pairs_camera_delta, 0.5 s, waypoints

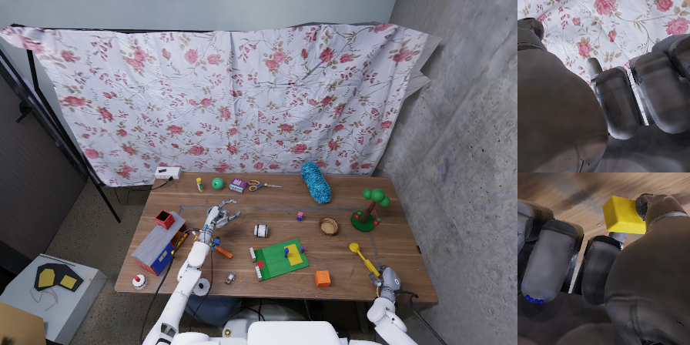R 524 451 1192, -14 22 96, -94 27 -20, 14, tips -53 -157 226, -53 -179 227, -26 -142 131, -7 -150 124, 12 -154 121. L -102 169 1218, 94 -19 27, -33 -62 71, 53, tips -58 135 229, -59 199 228, -20 146 129, -1 149 124, 18 153 119. Camera 1251, 0 -66 -75

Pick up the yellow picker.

R: position x=-147 y=-105 z=-4 rotation rx=-2.0 ry=-5.5 rz=-31.0 grip=-14 thumb thumb_x=+0 thumb_y=+0 thumb_z=+0 index index_x=+0 index_y=+0 index_z=+0 | L: position x=+132 y=+59 z=-43 rotation rx=+6.8 ry=-16.3 rz=+28.9 grip=-13 thumb thumb_x=+2 thumb_y=+5 thumb_z=-1 index index_x=+2 index_y=-7 index_z=+0
